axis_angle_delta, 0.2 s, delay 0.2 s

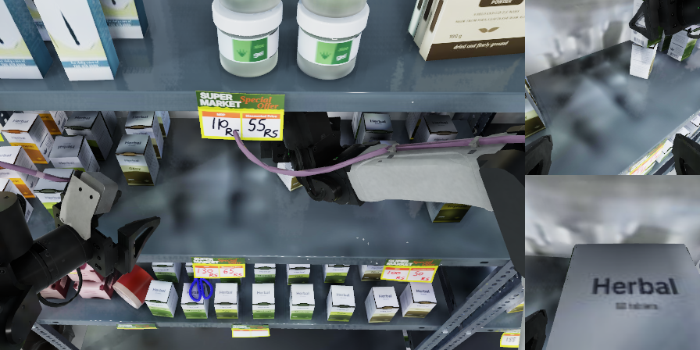R 458 -20 158, 91 8 -41, 9 -100 0, 86. L 244 229 190, 78 -54 -32, -57 -82 0, 77. Camera -82 34 672, 63 1 -77, 1 -100 0

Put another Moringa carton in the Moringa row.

right position: 0.1 -0.9 -0.4; rotation: -0.58 0.41 -0.70 2.1; gripper: 4.6
left gripper: 7.8
